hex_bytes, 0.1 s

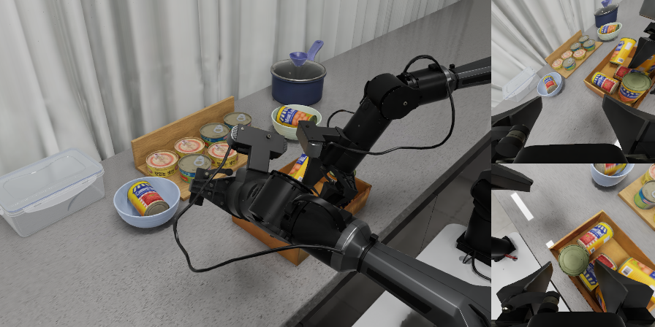R 123 510 638, -50 86 -9, -17 0 99, 70. L -20 441 561, -26 53 81, 93 35 7, 99. Camera 623, 0 57 82, 100 0 0

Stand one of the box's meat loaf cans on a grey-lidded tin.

8037FC8258008008004ED800800800800800800000
